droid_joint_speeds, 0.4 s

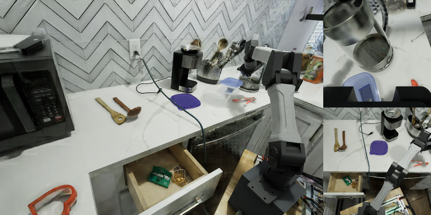R joints -38 139 134 -35 27 46, 469 -427 141, 25 -77 -58, -94 -5 -35, 18. Camera -73 503 474, 72 -44 -53, -49 -87 5

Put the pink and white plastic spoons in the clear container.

[-0.06, 0.03, 0.05, -0.46, -0.16, 0.49, 0.69]
